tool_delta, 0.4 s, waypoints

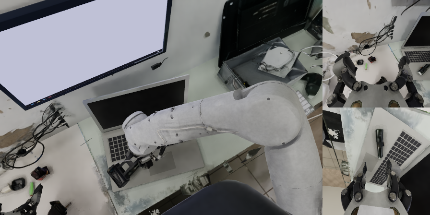R -77 806 179, -12 99 -11, -67 0 74, 56. L -420 686 69, -24 24 94, 97 -1 25, 120. Camera 914, 0 90 44, 100 0 0

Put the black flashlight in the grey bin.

R530509511501501491501
